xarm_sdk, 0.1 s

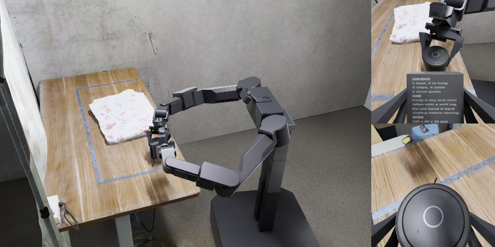R 665 10 109, 21 74 -64, 96 -28 -1, 79. L 653 139 189, 12 -87 -47, -99 -12 -1, 69. Base. Camera 710 1509 1263, -11 -82 -56, -99 13 0
right.set_servo_cartesian([665.3, 10.2, 108.6, -179.1, -50.2, 72.8])
right.set_gripper_position(667)
left.set_servo_cartesian([652.9, 138.7, 188.8, -178.6, -61.8, -84.1])
left.set_gripper_position(587)
base.move(0.0, 0.0, 0.0)

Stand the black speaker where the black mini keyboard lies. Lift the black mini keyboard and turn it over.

right.set_servo_cartesian([659.9, 15.1, 107.0, -180.3, -50.8, 74.6])
right.set_gripper_position(616)
left.set_servo_cartesian([655.3, 155.2, 209.9, -178.3, -66.8, -83.2])
left.set_gripper_position(529)
